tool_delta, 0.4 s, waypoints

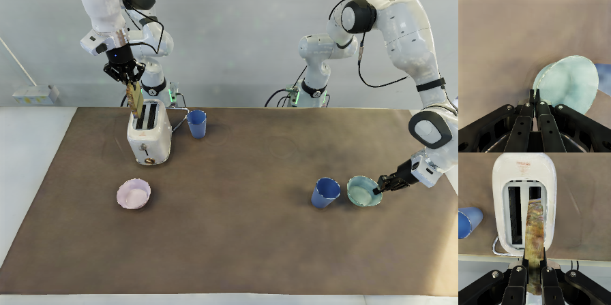R -329 596 697, -1 100 0, -100 -1 -6, 13. L 537 827 420, -38 93 -3, -92 -38 -7, 4. Camera 891, 1 82 58, 100 -1 0

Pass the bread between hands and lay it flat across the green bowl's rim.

R500500500500500500499 L500496506501500500496
